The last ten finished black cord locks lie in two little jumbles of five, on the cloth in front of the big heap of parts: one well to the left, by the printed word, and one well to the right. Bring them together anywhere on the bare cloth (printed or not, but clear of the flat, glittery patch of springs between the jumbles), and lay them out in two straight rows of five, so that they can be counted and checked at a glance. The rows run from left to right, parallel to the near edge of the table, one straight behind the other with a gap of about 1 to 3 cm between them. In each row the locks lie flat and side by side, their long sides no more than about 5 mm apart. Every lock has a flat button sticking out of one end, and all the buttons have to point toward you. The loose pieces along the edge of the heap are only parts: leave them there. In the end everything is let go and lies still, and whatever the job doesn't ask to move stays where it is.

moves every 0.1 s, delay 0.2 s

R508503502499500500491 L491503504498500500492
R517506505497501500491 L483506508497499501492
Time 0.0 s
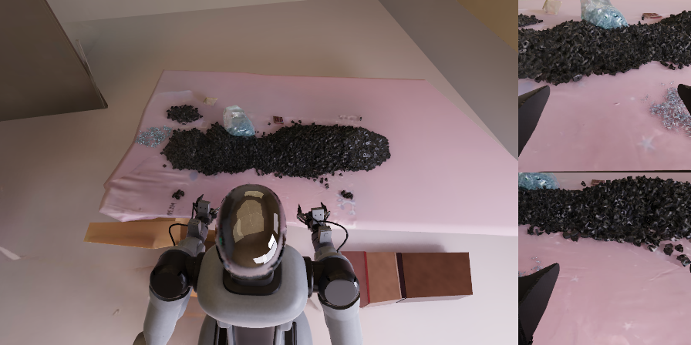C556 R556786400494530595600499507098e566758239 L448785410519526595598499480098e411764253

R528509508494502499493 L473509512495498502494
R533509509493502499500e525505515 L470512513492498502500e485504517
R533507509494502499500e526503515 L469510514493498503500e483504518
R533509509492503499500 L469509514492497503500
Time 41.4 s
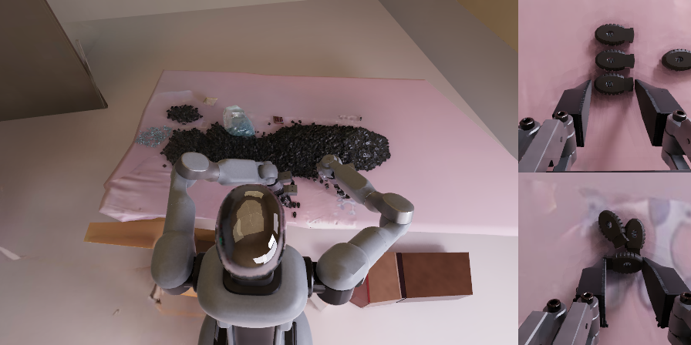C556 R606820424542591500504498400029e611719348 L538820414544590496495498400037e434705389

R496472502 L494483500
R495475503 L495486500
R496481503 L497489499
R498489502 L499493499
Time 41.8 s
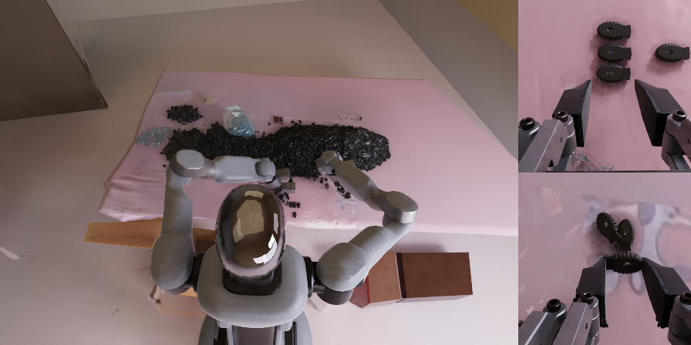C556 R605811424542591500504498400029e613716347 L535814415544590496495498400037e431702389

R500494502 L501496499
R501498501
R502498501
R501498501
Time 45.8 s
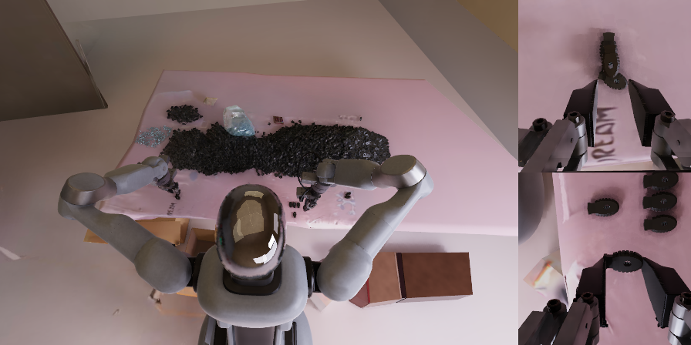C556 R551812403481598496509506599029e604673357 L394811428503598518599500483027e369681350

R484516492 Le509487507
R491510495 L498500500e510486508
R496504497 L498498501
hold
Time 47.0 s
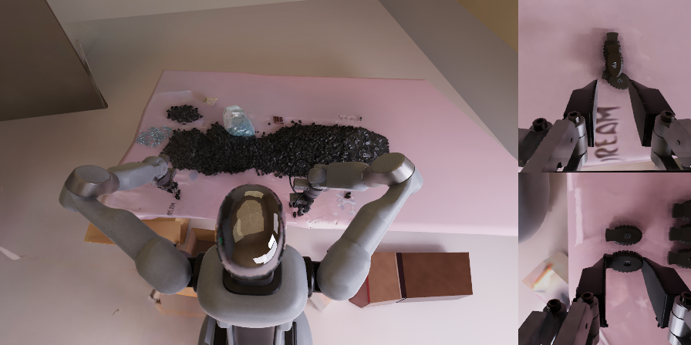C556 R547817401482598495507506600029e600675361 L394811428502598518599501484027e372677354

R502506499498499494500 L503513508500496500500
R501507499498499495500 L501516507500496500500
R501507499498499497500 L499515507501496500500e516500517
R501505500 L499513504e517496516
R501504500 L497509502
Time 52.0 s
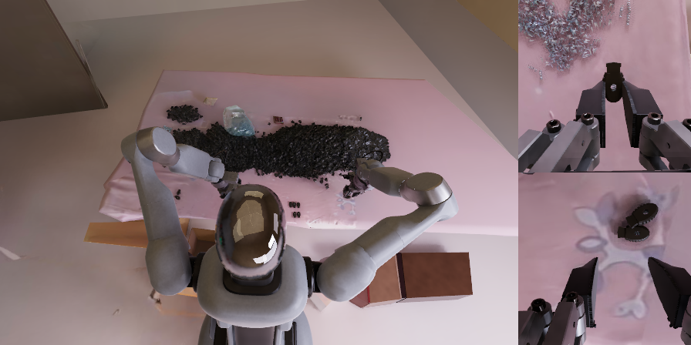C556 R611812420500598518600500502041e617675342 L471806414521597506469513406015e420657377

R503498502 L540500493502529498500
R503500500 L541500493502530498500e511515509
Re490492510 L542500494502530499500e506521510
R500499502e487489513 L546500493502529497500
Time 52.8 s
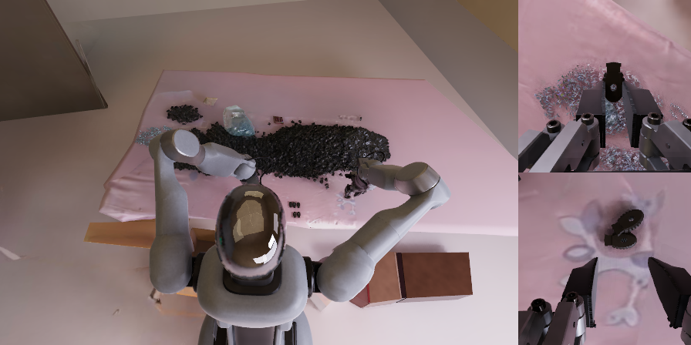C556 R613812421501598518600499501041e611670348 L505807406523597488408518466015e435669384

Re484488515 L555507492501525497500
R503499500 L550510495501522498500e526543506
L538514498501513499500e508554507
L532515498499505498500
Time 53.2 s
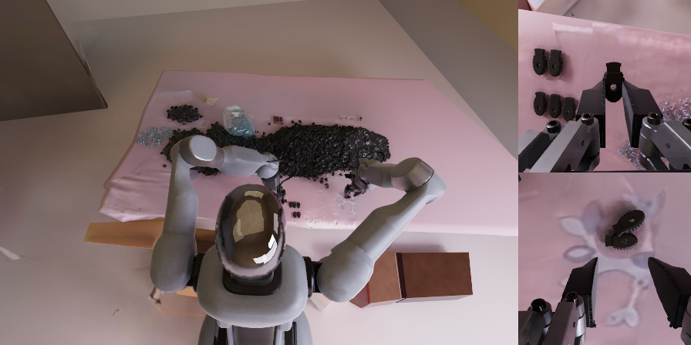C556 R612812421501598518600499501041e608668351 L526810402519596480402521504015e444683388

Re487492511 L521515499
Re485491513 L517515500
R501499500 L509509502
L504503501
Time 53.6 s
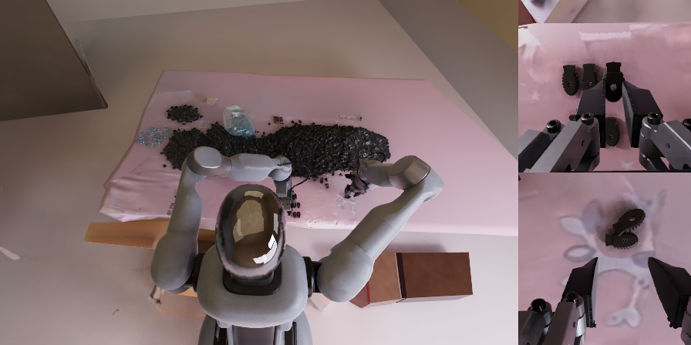C556 R612812421501598518600499501041e607667352 L536816401520596478403522510015e447699389

L501499504
L500499503
L500499503
L500499503
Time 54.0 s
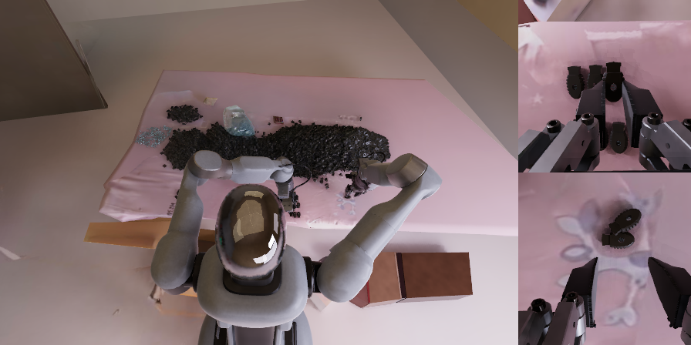C556 R613812421501598518600499501041e605666353 L537817400520595478403523509015e447704389

L500499502
L500500502
hold
hold
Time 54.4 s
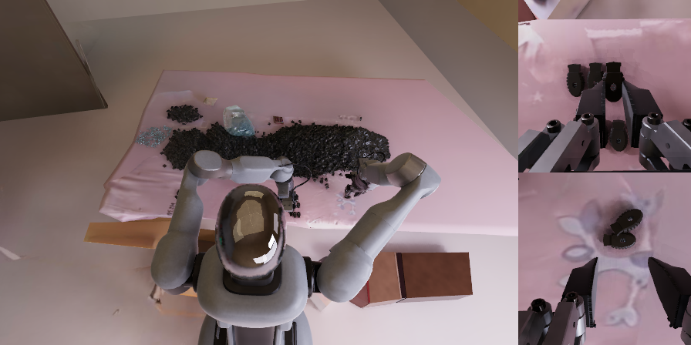C556 R613812421501598518600499501041e605666353 L537817401520596478403523509015e447704389

hold
hold
R500506504 L500503500
R500512508 L500506501500499499500
R500516508 L500507500e493518499
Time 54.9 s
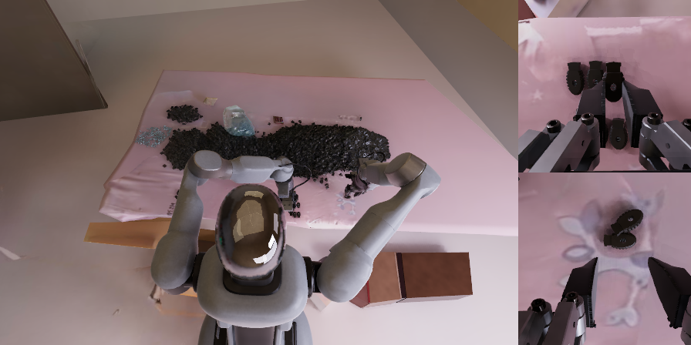C556 R612813421501598518600499501041e605667354 L537817401520596479403523509015e446705389

R501515506 L500507500e492521498
R501512504 L502506498
R501509503e492506510 L501504500
R500506503e492503509 L500502501
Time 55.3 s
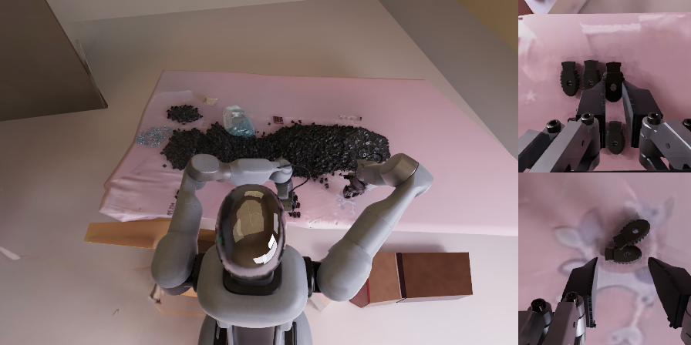C556 R612819423501598518600499501041e603671357 L537820401521595479403523508015e444710388

R503505500 Le495514498
R503504499500499500481 L501501499500500500514e495514498
R502502500500499500481 L501501497499500500506
R502501500500500500486
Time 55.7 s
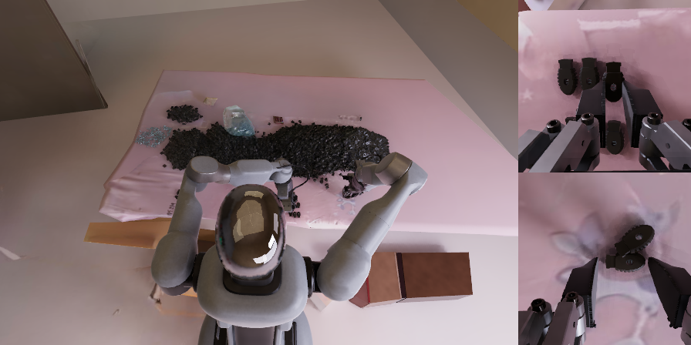C556 R612821424500598519600499502033e601673359 L537821401521595479403523508020e444712388

R502501500500500500494
R501501500500500499494
R501501499500500499494
R500501499500500500504
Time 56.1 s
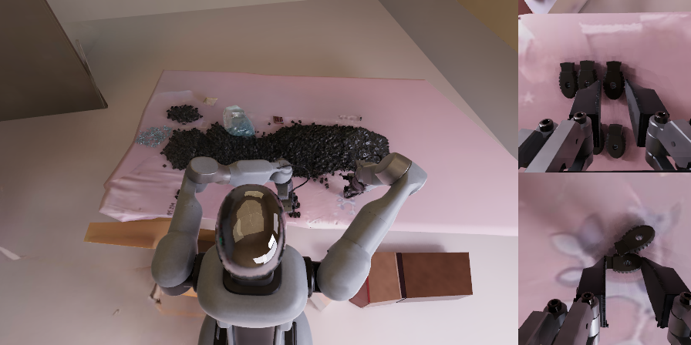C556 R613821424501598519600499502028e601673360 L537821401521595479403523508021e444713388

R499500499 L499498501
R499499499 L499497501
R499499498 L499492502
R499500497 L498488502e491505500
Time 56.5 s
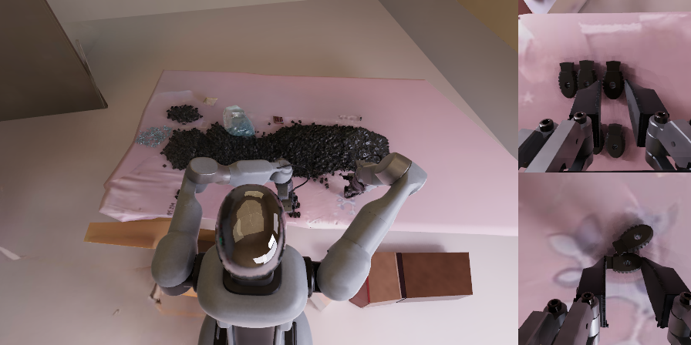C556 R612821424501598519600499502028e601673359 L537820402521596479403523508021e443714388

R500500496 L498484503e489505500
R500500495 L498484500
R500493495 L499485499
R500485496 L499488501
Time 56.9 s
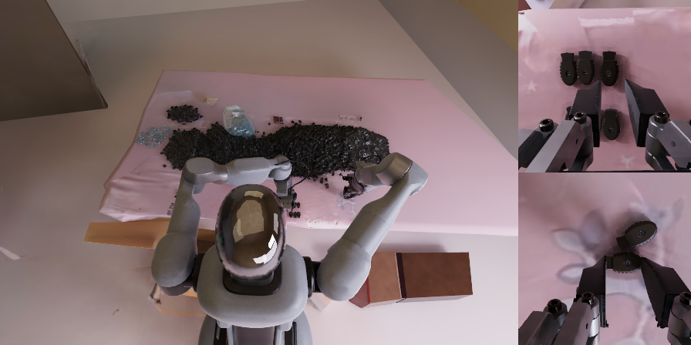C556 R612821423500598519600499502028e602671359 L535815403521596479403523508021e440714388

R501481499 L500494500e495505499
R501483499 L500497499e496509498
R501486498 L501500497
R501488499
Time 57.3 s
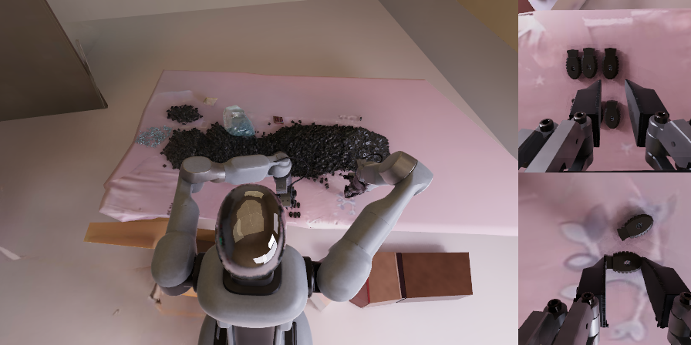C556 R611815422500598519600499502028e602667357 L535812404521596479403523508021e439714388

R501491499
R502492499
R502492498
R502492499 Le497509498
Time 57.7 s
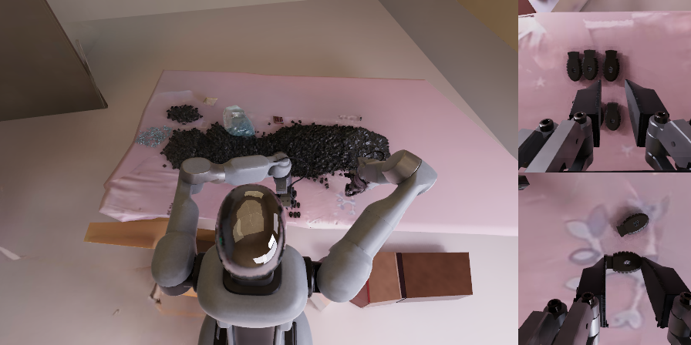C556 R611811421500598519600499502028e602664355 L535812403521596479403523508021e438715388

R501492499 Le497510498
R501495499
R501497500
hold
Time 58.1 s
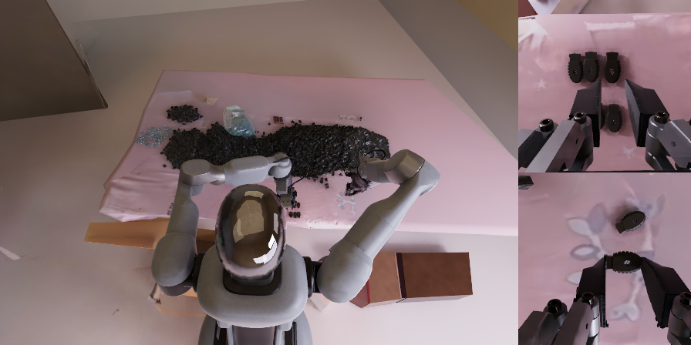C556 R611808421500598519600499502028e603663354 L535812403521595479403523508021e438717387

hold
hold
hold
hold
hold
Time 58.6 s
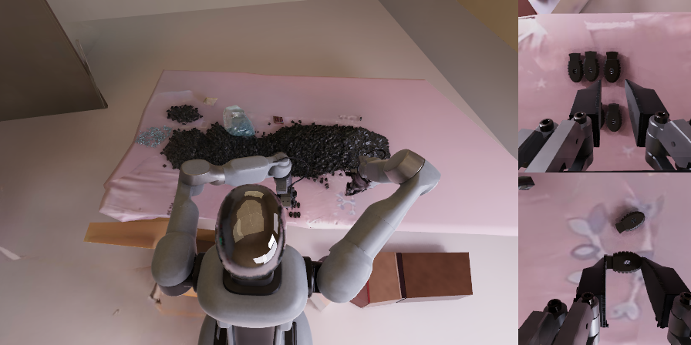C556 R611808421501598519600499502028e603662354 L535812403521595479403523508021e438717387

hold
L497507498500500500485
L494514496500500500485
L494518495500500500491
L496518495
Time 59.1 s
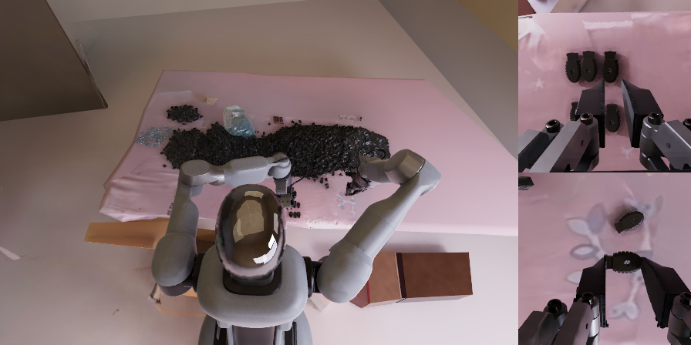C556 R612808421501598519600499502028e603662354 L534814403521596479403523508006e438719387

L498514497
L499511499e498513496
L499508501e499512497
L500505500
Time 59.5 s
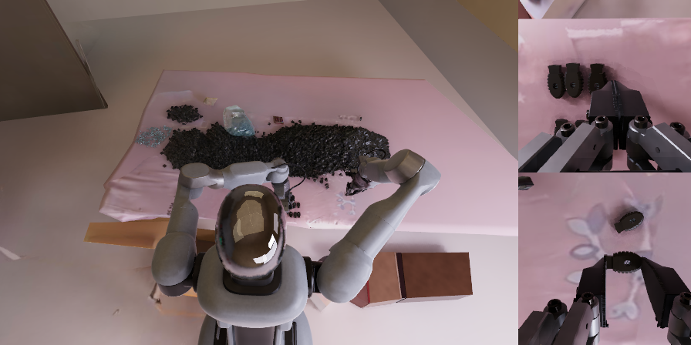C556 R612808421501598519600499502028e603662354 L533820401520596479403523509003e437722386

L501502502
L503501502
L505500500
L505500499
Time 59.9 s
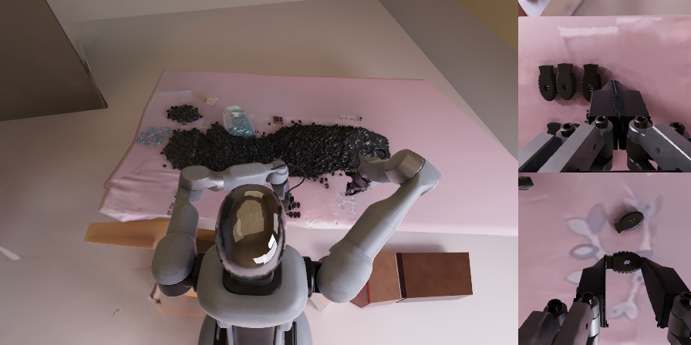C556 R612808421501598519600499502028e603662354 L533822401520596479403522508003e437724385

L505500500
L505500501
L504500501
Le500505498
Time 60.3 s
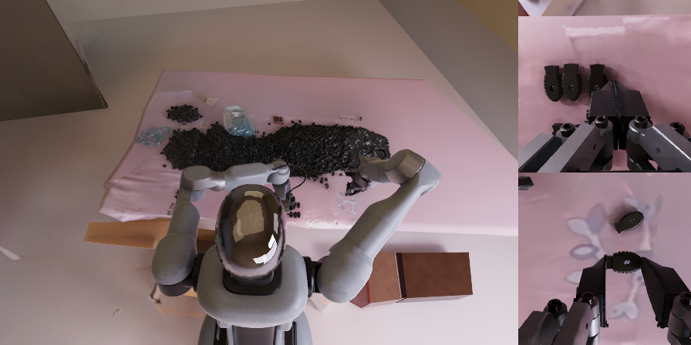C556 R612808421501598519600499502028e603662354 L534822401520596479403523509003e438725385

L499494500e496503499
L498488500
L503476504500499500523
L509468506500499500523
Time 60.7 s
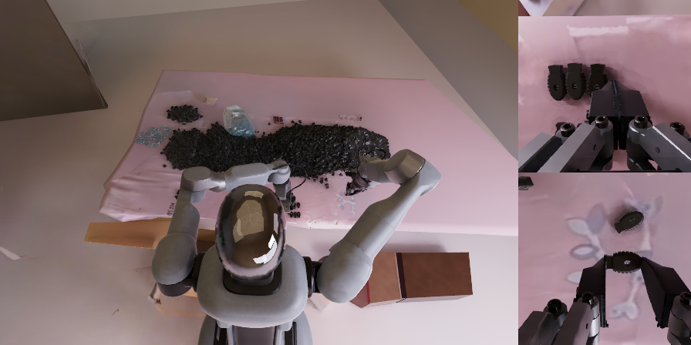C556 R612808421501598519600499502028e603662354 L534820401520596479403523508003e438724385

L508478505501500499517
L504493502501500499505
hold
hold
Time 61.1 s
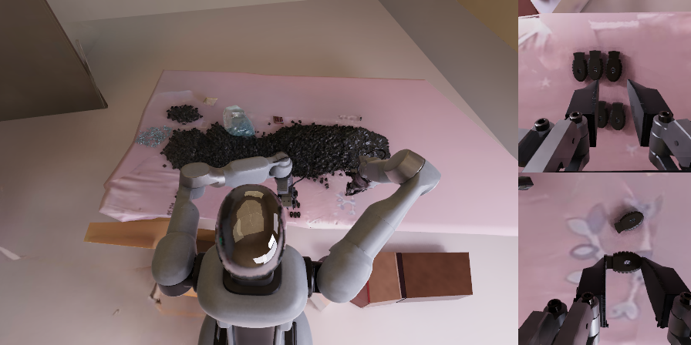C556 R612808421501598519600499502028e603662354 L536811403521596479403523508026e438721386

hold
R491498499500495500500 L490498502
R483495498500491500500 L480495504
R470495498501483501500 L462491509500497501500
R464495498502477501500 L452488509500494501500
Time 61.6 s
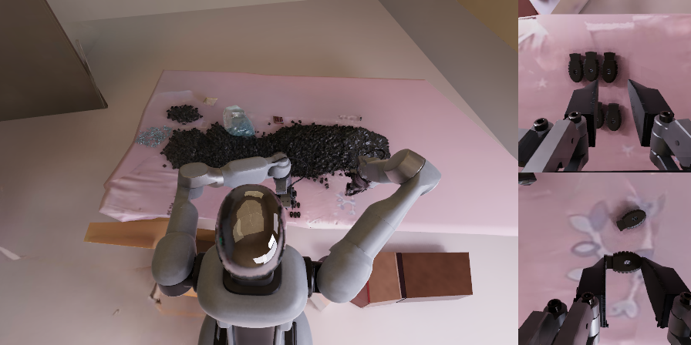C556 R609807420500598519600499508028e602661354 L532811404521596480403523507026e432720386

R462498496501473502500 L443490512500491502500
R463499496501471502500e500498499 L442491511500490502500
R466500497501471501500e502501499 L440494511500489503500
R464500498502472502500 L439496511500488503500e452485486
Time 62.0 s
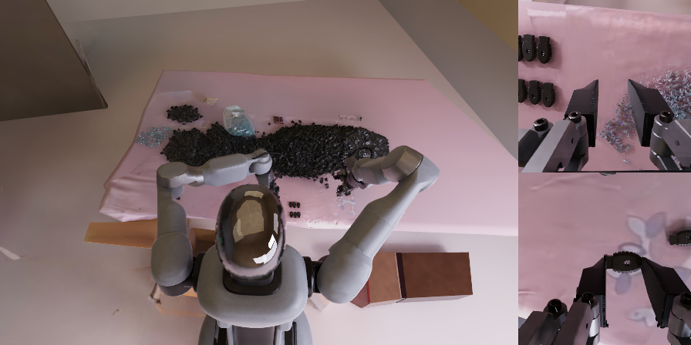C556 R596806419492598519589499545028e600658354 L509808408521596482402520495026e414716383

R465501498502472503500 L440497511500486503500e454485483
R466502496501471503500 L439498513500485503500
R467503497500471502500 L440499512499485503500
R467503498500471502500 L439500512499485503500
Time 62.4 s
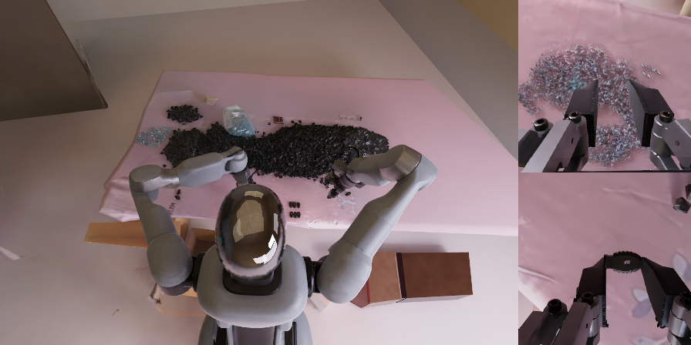C556 R582806417481597515563500578028e598659356 L483807412520597486404516475026e395712375

R465505498501471502500e492509512 L438500513499485503500
R465507498501472502500e492511512 L438499513499484503500
R464509499500476503500 L438499514498483503500
R467510499500479502500 L437500514498483503500
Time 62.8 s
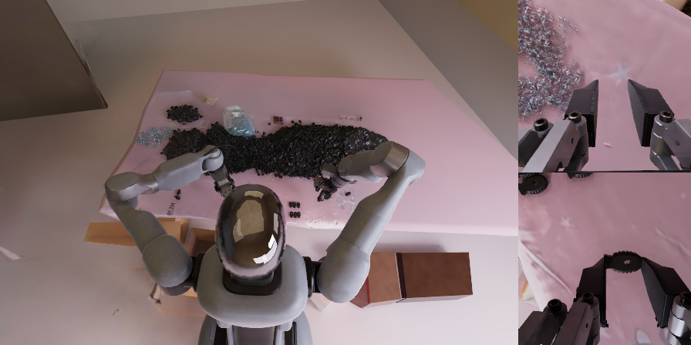C556 R568808415474596506525501597028e592661361 L458807416519598489412512454026e381709365

R472513499500487501500 L436500516499484504500
R475514499500494500500 L436500515498484503500
R481515499 L436502516498485502500
R484515498e499513506 L434504516498486503500
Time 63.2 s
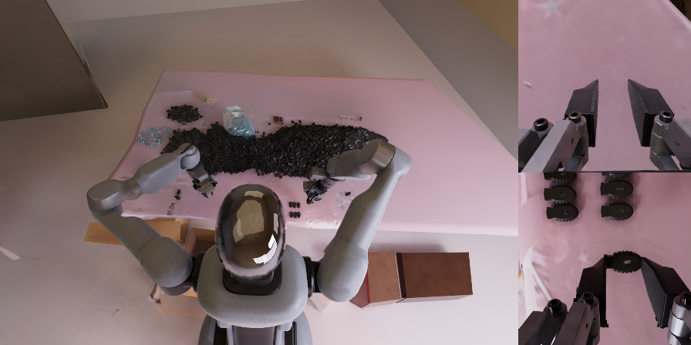C556 R557813415472596501506501600028e588665366 L432807420517598490424507435026e372707357

R491510498e503510502 L437507515498487503500
R495503500 L439509514498488502500
L446511512498490502500
L453511510499491501500
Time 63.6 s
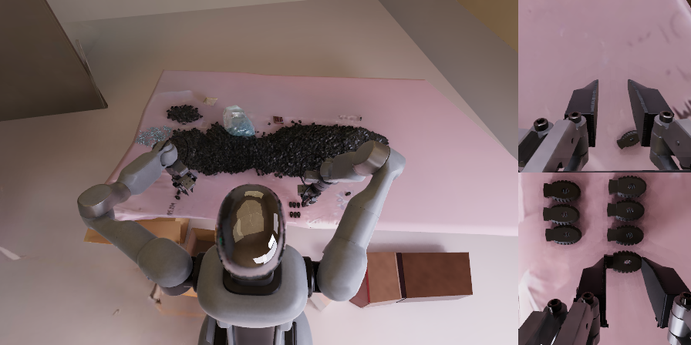C556 R553817414472596500505501600028e587668368 L408809425516598490436503423026e369707352

L467509507499494501500
L474506506499496501500
L488503504
L496501501
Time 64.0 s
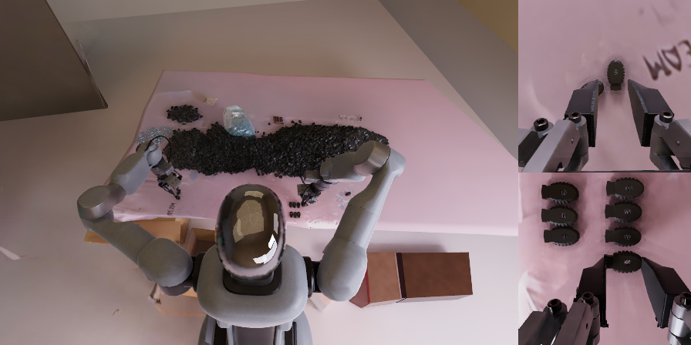C556 R553817414472596501505501600028e587668368 L393812428516598490443501418026e368708351

hold
hold
R501503500499500500500 L504506497
R501505500498501499500 L508513495500501500500
R501507500 L508517494
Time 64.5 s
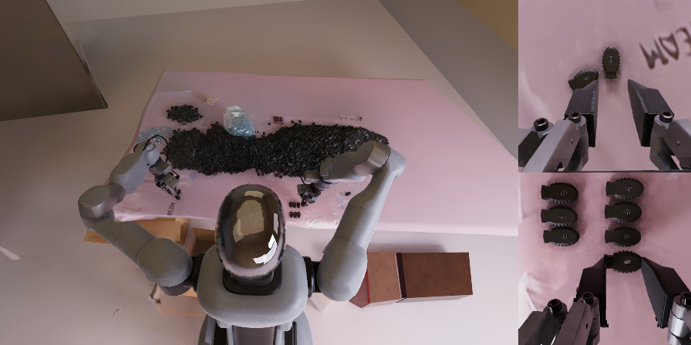C556 R553817414472596500505501600028e587668368 L392813428516598490444501417026e369708352

R499506501 L507516496
R499506500 L504512498
R499504501 L502509499
R498502501 L500506500
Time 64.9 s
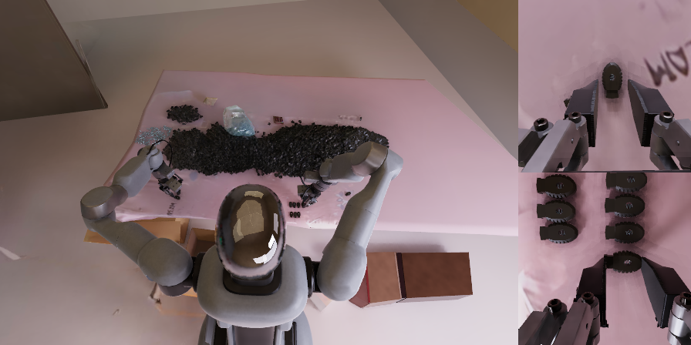C556 R554820414473596499506503600028e586670369 L395819426516598490443500418026e369710352

L500505500
R498500500500500500514 L500503501500500500484
R499500500500500500507 L500501501500500500484
L500500501500500500488
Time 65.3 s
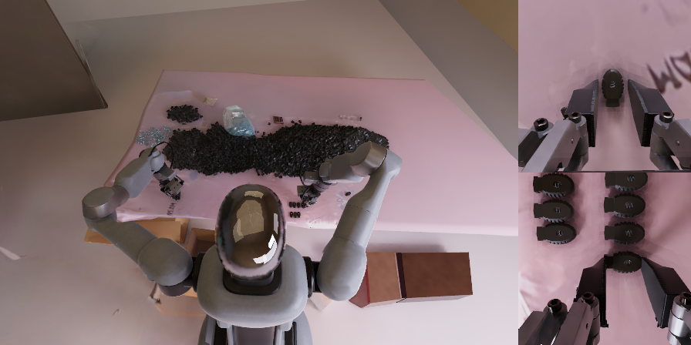C556 R553820414473596499506503600031e586671369 L395821426516598490443500418022e370711352

L500500501500500500495
L500500501500500500495
L500500500500501500495
R500498500 L500499500500500500504
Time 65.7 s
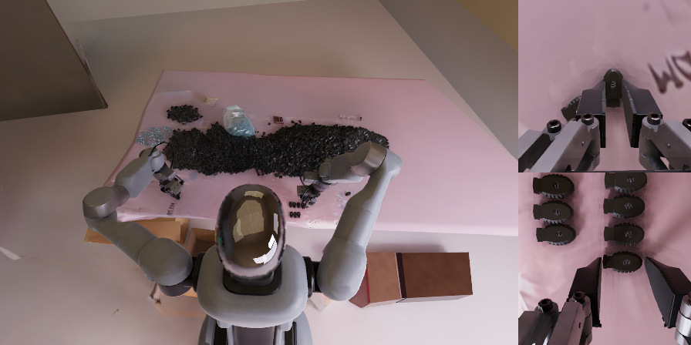C556 R553820414473596499506503600036e586671369 L395821426516598490443500418015e370711352

R501497500
R502492500 L499492500
R504488499 L499485500
R505484500 L499477502
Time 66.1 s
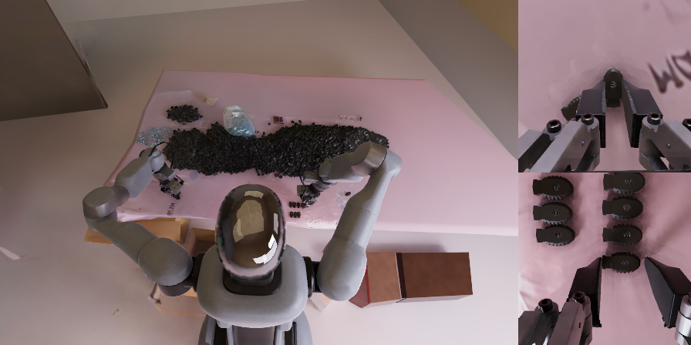C556 R553819414473596499506503600036e586669369 L395821426515598489443500418015e370710352

R506483500 L500473503
R505486500e509492491 L500475503
R505489499e509494492 L500481502e497487498
R501494499 L500490501e498490500
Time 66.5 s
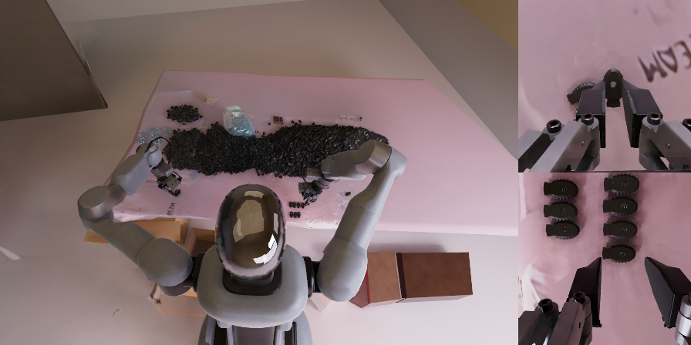C556 R555813415473596499506502600036e587666367 L394811426515598489443500418015e368707351

R500497500 L499497501
hold
hold
hold
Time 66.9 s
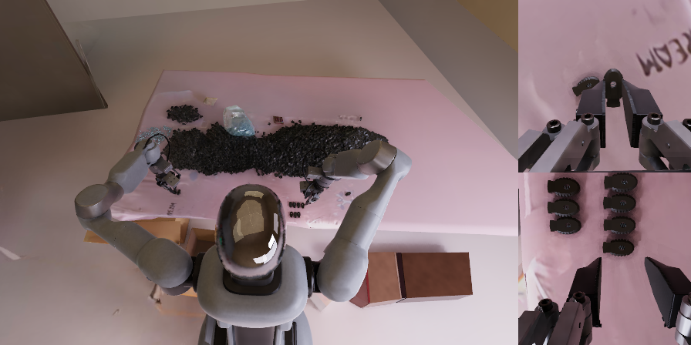C556 R555812414473596499506503600036e589665366 L394809427515598489443500418015e368705351

hold
R502507499500500500470
R505515499500500500470
R505519498500500500480
R505518500
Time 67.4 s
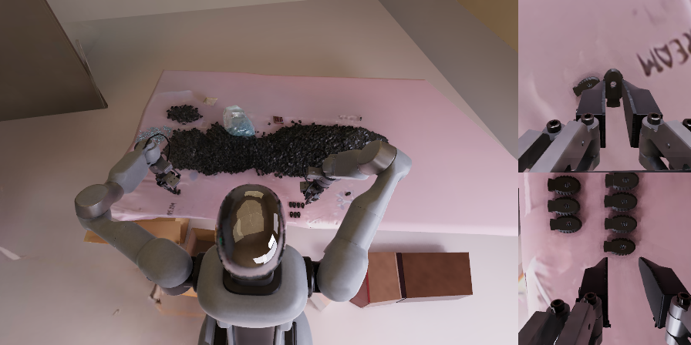C556 R556814414473596499506503600008e589666366 L394809427515598490443500418015e368705351

R503514500
R502510501
R500507501
R500505501e503506500
